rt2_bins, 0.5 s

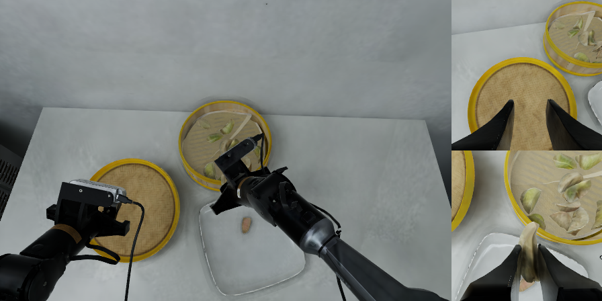R 361 -4 136, 36 29 -89, 62 -78 0, 17. L 303 239 214, 67 -11 -73, -19 -98 -3, 32. Camera 149 0 777, 43 1 -90, 2 -100 -1

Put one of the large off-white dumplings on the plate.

0 88 136 116 127 128 134 222 128 128 128 128 128 128 175
